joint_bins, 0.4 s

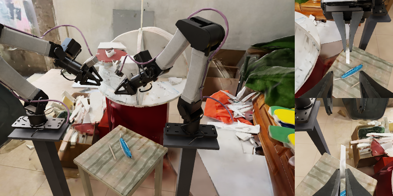R joints 48 83 29 15 -35 -23, 159 8 695, 0 85 -52, 100 -2 -3, 6. L joints -26 62 32 -25 49 48, 164 90 740, 0 -84 -54, -100 0 -1, 33. Camera -647 -187 1158, 85 6 -52, 7 -100 0

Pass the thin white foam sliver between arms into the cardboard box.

128 128 128 130 128 128 0 128 129 128 128 128 128 93
